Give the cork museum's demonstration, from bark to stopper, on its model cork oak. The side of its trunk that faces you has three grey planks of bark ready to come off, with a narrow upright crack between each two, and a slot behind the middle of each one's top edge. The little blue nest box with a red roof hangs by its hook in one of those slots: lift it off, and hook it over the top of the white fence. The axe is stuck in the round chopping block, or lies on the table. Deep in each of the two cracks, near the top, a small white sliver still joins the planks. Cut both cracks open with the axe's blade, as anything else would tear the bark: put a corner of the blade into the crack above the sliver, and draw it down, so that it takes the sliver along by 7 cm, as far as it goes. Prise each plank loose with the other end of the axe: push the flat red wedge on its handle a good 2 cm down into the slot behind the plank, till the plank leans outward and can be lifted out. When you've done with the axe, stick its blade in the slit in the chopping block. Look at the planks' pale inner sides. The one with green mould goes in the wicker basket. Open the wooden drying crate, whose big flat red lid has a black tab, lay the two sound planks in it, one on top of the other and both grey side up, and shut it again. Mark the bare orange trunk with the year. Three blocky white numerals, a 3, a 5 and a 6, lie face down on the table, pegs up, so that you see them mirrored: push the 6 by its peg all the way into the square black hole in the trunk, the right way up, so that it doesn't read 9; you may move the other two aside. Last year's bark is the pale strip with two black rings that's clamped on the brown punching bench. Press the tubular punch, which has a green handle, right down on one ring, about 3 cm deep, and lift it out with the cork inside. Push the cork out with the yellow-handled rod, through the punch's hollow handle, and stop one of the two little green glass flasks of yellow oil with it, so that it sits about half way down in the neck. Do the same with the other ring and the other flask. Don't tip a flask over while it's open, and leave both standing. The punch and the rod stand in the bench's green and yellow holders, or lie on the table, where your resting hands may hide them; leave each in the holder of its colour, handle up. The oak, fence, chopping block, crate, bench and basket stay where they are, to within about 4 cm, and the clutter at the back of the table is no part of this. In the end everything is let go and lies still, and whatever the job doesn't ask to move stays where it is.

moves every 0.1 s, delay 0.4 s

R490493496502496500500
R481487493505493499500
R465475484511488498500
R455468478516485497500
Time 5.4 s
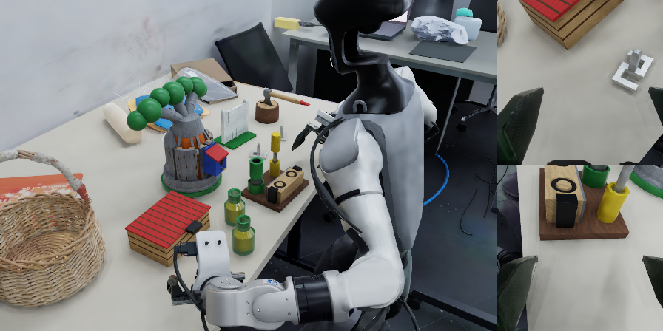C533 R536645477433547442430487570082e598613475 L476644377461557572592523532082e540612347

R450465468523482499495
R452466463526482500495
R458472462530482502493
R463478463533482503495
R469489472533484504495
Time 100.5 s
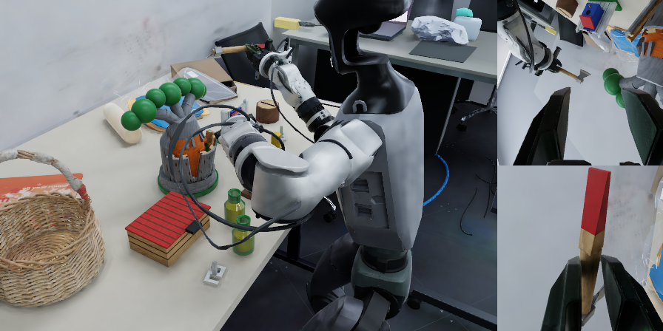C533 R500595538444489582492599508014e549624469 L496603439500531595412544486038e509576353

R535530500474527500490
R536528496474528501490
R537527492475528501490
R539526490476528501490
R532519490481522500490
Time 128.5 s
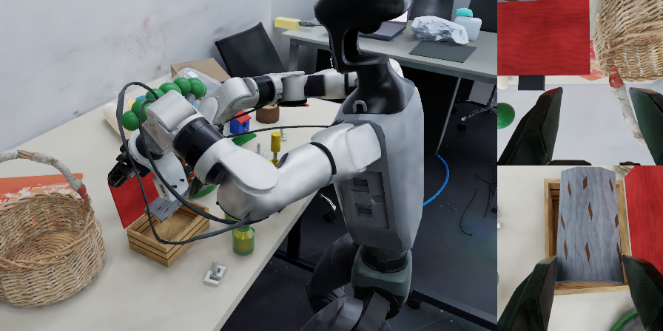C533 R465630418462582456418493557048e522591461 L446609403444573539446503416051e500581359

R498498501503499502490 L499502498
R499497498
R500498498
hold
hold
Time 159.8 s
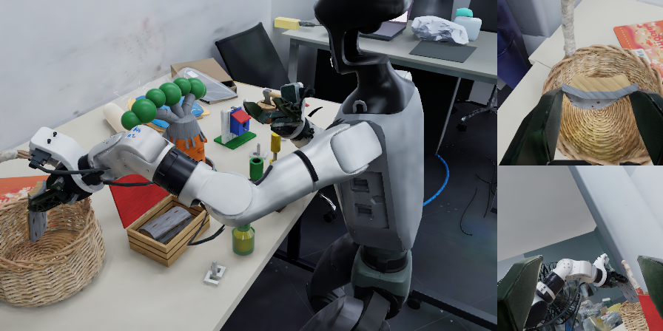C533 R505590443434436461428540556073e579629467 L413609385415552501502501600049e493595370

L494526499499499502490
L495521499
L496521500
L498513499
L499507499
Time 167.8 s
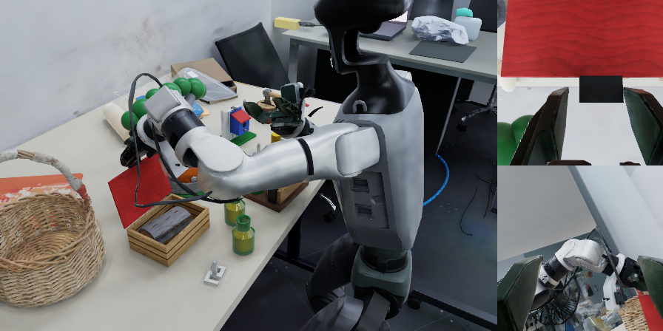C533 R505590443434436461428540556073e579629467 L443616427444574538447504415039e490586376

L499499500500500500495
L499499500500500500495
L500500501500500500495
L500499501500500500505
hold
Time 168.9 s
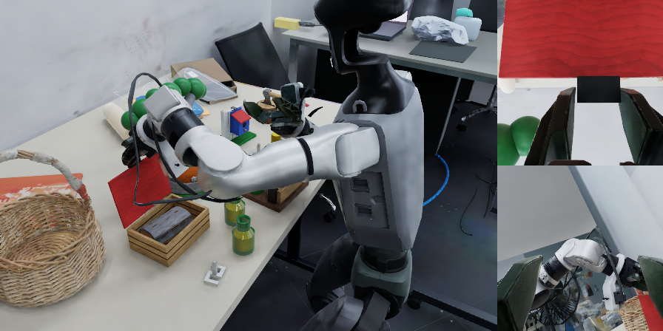C533 R505590443434436461428540556073e579629467 L443616427444574537447503415030e490585375

L533508482496500493500
L532513483496500493500
L532517483496501492500
L530522484496501492500
L528526484496501492500
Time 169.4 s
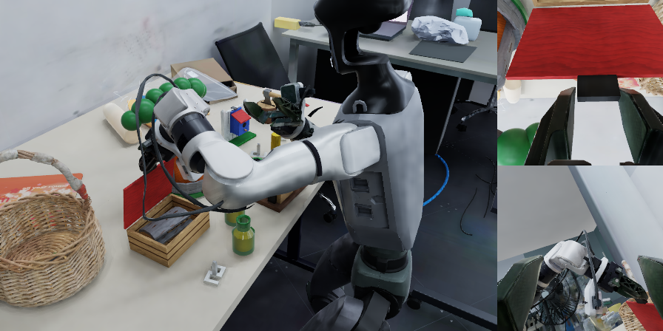C533 R505590443434436461428540556073e579629467 L454615420449579534447503415030e494584368

L525529486496500492500
L524532488495500492500
L519534490495500492500
L517538491495501492500
L513537493496501492500
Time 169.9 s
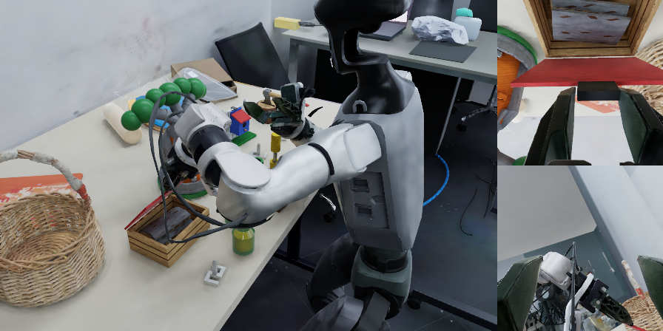C533 R505590443434436461428540556073e579629467 L465623413457585530447503415030e499584360

L509536495497500493500
L505530498497500494500
L504527499498500494500
L503517500499500496500
L503510499
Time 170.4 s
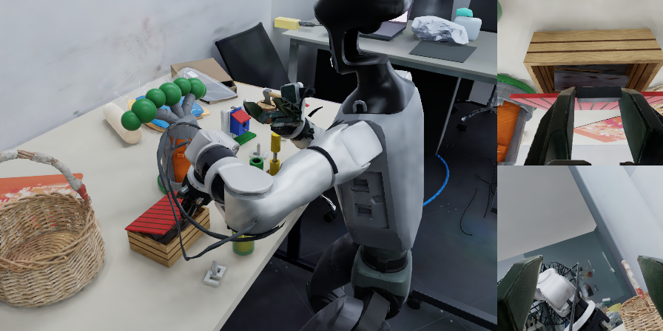C533 R505590443434436461428540556073e579629467 L472636409466591524448503415030e500586358

L503506499500500498522
L503505499500500498522
L503504497498500499514
L502504496
L502504497
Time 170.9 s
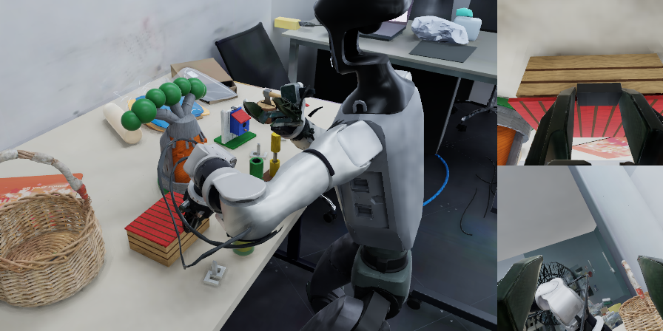C533 R505590443434436461428540556073e579629467 L473643409470593523448504415034e499590360

L502503498
L501501499
hold
hold
hold
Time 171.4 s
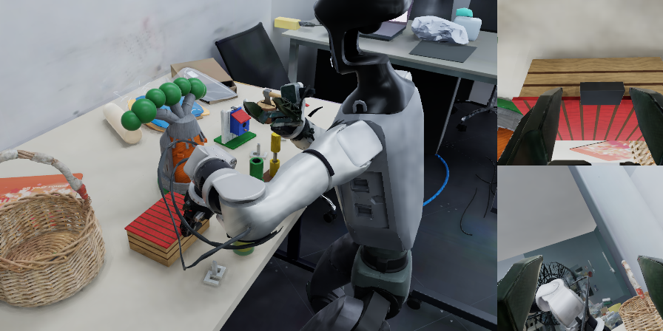C533 R505590443434436461428540556073e579629467 L474644409471593522448504415051e499590360

hold
R499503501507499499500 L503492499
R497507503514499498500 L505484497
R494515508525499495500 L508477497
R492521513532499492500 L509475499
R489527518537498490492 L508484500
R488529521537497490492 L505492501
R487531526537497489489 L503497502
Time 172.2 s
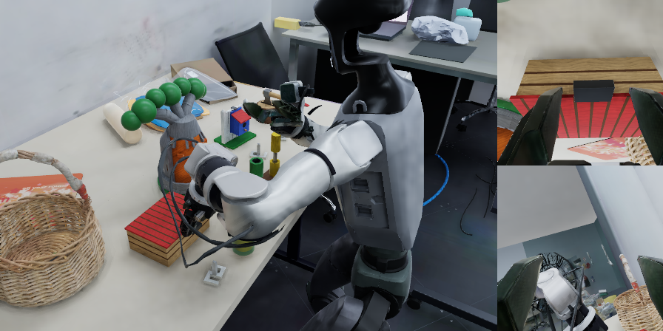C533 R505592444433444451428533561073e579625473 L474641407470593520448502414051e500588359

R487533528538497488492 L501498501
R489533531538496488489 L501498501
R490532534537496487493 L500498501
R493530534534496487491
R495527533531496487494
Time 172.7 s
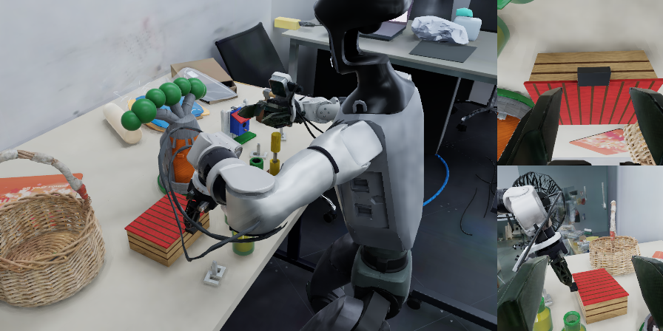C533 R501603450432486427426508567062e577614486 L476637407471593521448503415051e501586358

R497522530526497489493
R498518528522498491495
R500515527520499492494
R500513527520499492500
R501512528521498491495
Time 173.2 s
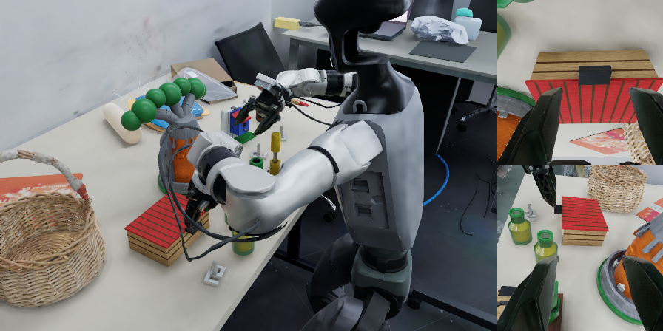C533 R498616460443537427419488558048e570602493 L476637407471593521448503415051e501585357

R501512529521498491500
R503513532523498490500
R505514535524497489500
R505513535525497488500
R506512535524497488500
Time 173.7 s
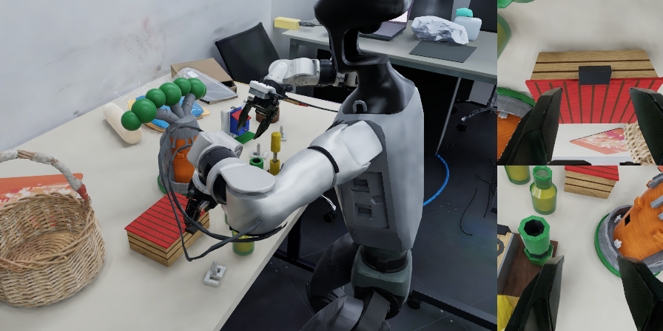C533 R499624468455565439413484547039e566596495 L476637407471593521448503415051e501585357

R506510533523497488500
R506509533523496488500
R507508535525496487500
R508508537526495485500
R508506534524496486500
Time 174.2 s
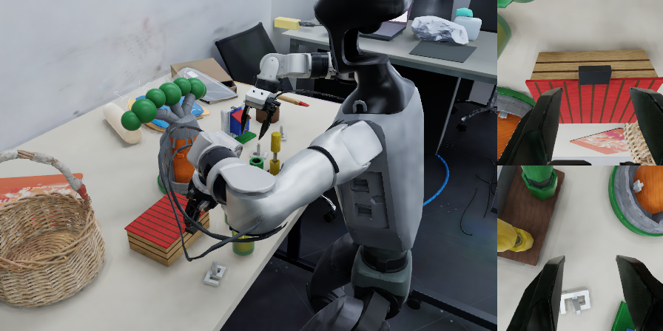C533 R502632478474589462407486533039e560592495 L476637407471593521448503415051e501585357

R506504531521497489500
R503499521513499494500
R498495513507501499500e496492499
R495493508503502502500e498492500
R495493506501502503500
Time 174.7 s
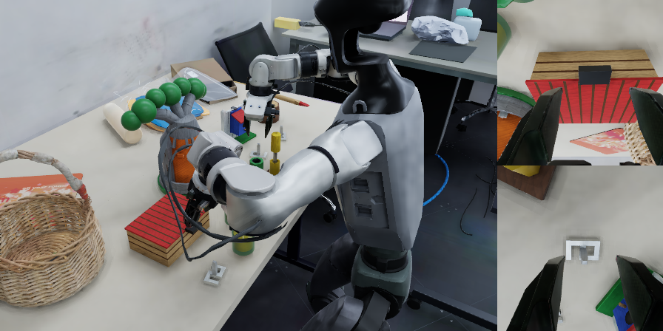C533 R506638489498600494402499519039e554590494 L476637407471593521448503415051e501585357

R495494504500502503500
R494492505500503503500
R494493503500502503500
R496495502
R498498500
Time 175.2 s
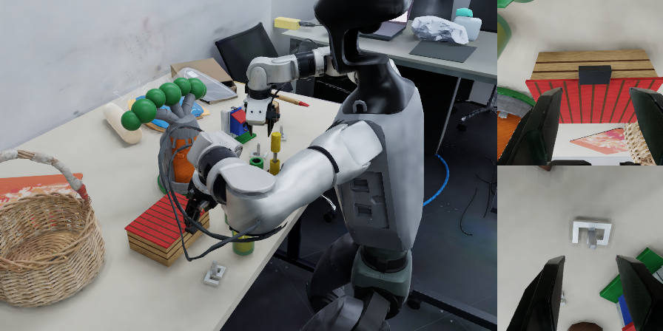C533 R508640493503600503401503517039e552588494 L476637407471593521448503415051e501585357

hold
hold
hold
R500508501
R500516501500501500500
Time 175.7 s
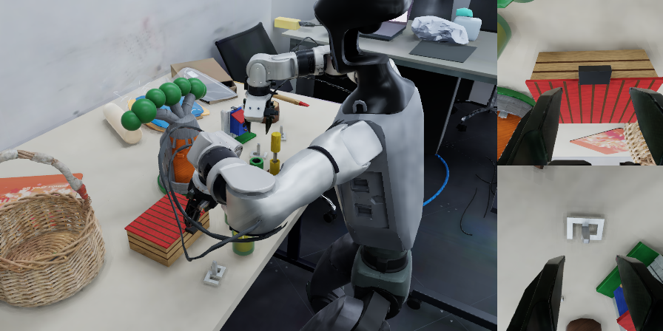C533 R506638493501600503402500519039e552588494 L476637407471593521448503415051e501585357

R501524500
R502527500501501499500
R502526501
R502525502
R502517502
R503509502e498499499
R503504501501500499461e498497500
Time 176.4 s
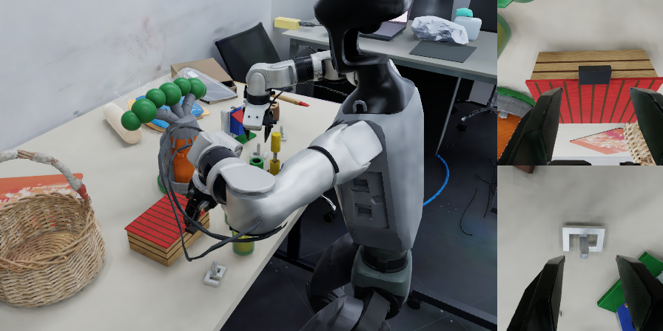C533 R506645493500600502402499520039e552591494 L476637407471593521448503415051e501585357

R503504499500500498461
R503504499500501498476
R502502499500500499493
R502502499500499499493
R502502499500500499493
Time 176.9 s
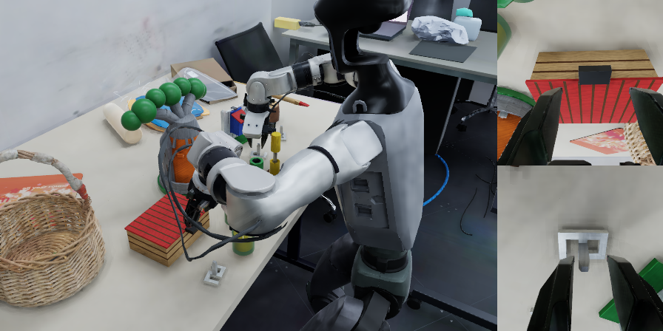C533 R506650494500600503402499521016e551592493 L476637407471593521448503415051e501585357

R502502500
R502502500
R502502499
R502502500
R502502500
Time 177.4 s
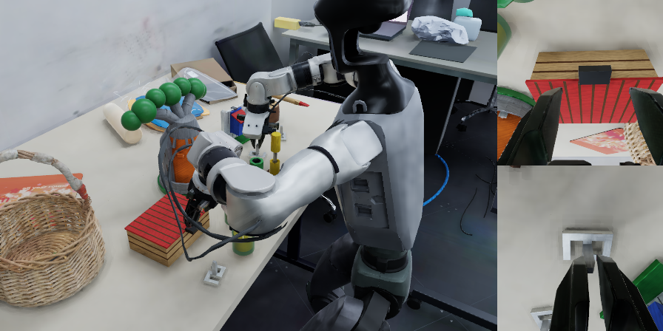C533 R506650494500600503402499521007e551592493 L476637407471593521448503415051e501585357

R502502499
R501502499
R501502499
R501492500 L499498508506498498500
R501481499 L497496515512496497500
R499471499 L496494526522492494500
R497467499500500502493 L496493533528490491500
R492476491495500506493 L495490538533489490500
R489485484490501510493 L494488540535489489500
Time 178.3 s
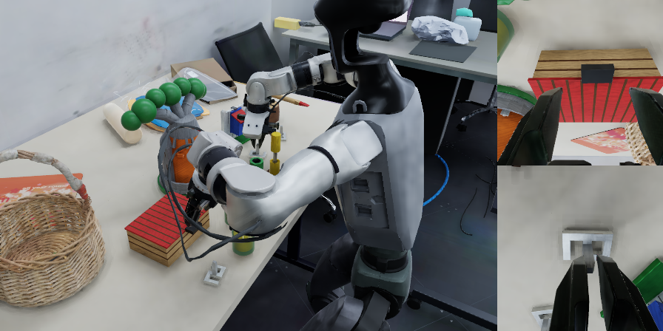C533 R506649494501600504402500521007e551591493 L476636409471593524448506415051e501586357

R480486470482501516493 L496485537536490489500
R475483461476502520493 L495481533537490489500
R470475451471502522493 L496476525537490490500
R469469448469502522493 L496471519537490491500
R468463445467501521493 L498465510537491492500
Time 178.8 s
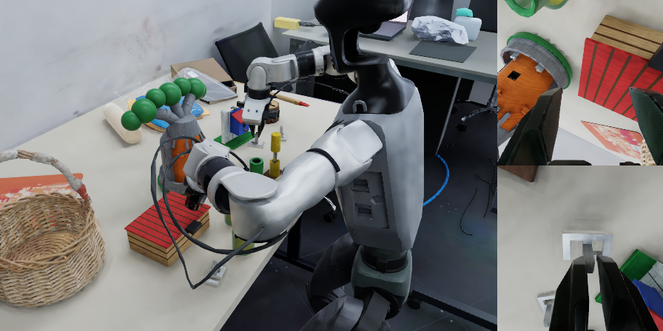C533 R504640491495600497403496523007e553588494 L474633423478578558464549421051e502587356

R469460443466500520493 L501461506538493493500
R470455444466499518493 L503458498539494494500
R472452446465499517493 L505456494540494494500
R474448448465498515493 L507456488539494495500
R476447451466497513493 L508456485538495496500
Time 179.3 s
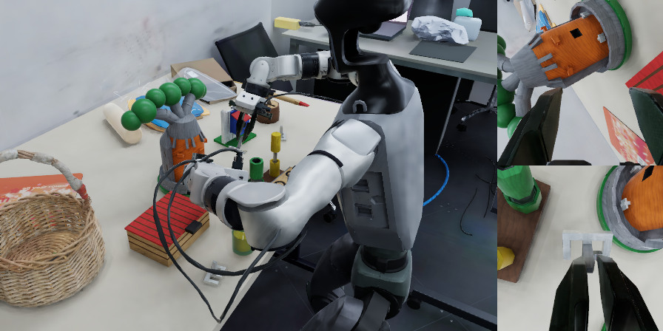C533 R494631470468584457407482532007e554592494 L473623430476541588484588455051e506587353

R478446454468496510493 L507464484531496497500
R480447458469495509493 L506474485524497497500
R484454468476495507493 L504487491513498497500
R488463477481496505493 L502496495506498498500
R494476489490498504493 L501501498
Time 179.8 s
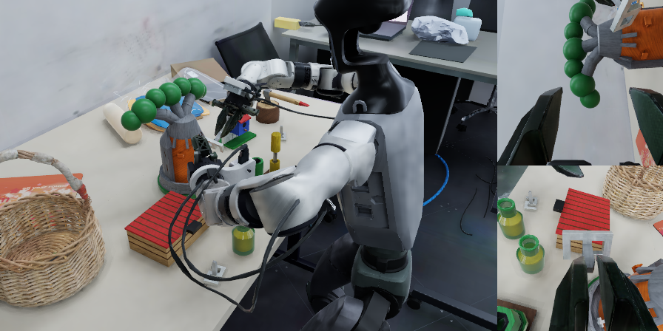C533 R483612447458545421409483539007e548598490 L475605425469489595492599508051e510580351

R498485495494499503493 L500503499
R500490499498500503493 L500504499
R500491499498500503493 L501504499
R500492499 L501504499
R501492499
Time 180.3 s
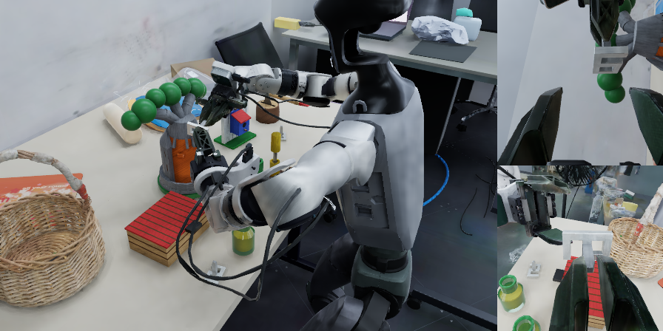C533 R478599435461518410408489538007e540601484 L476599422467474591491596525051e510578352

R501494498
R501496498
R500498499
hold
hold
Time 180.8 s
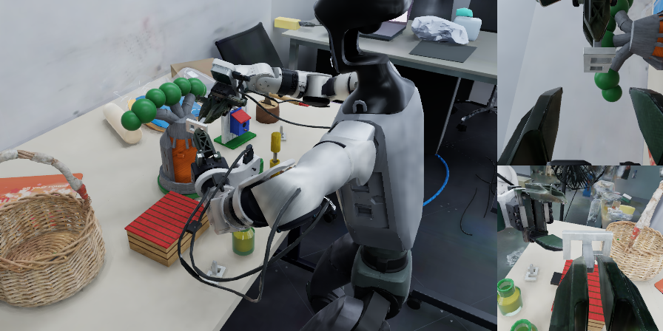C533 R478598435460516410408488539007e540601485 L477600422466475591492597524051e510578351

hold
L498498507
L496496514499500500500
L494493520
L494493521498501502500
L494493521
L494493520498500503500
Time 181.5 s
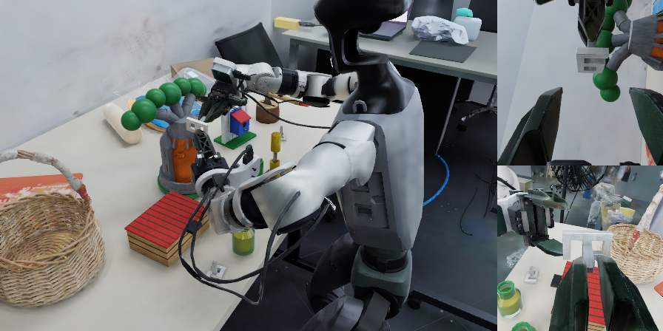C533 R478597435460516410408488538007e540601484 L476600423465475590493597524051e510580351

L495496512498499503500
L497497505498500503500
L499497502498500502460
L500496501500501503460
L500496501500500503462
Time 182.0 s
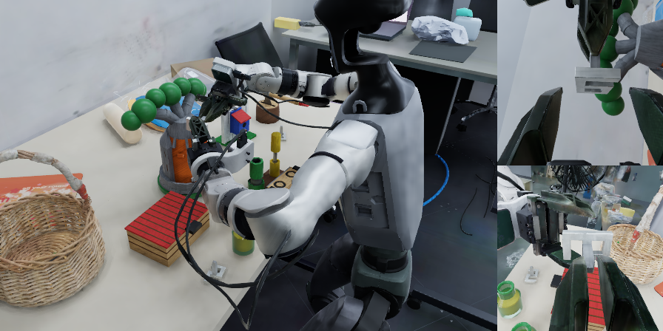C533 R478597435460516410408487538007e540601484 L473598431465476591494597524051e508588351

L501499501499501502472
L500499501499501501472
L500500501499500501472
hold
hold
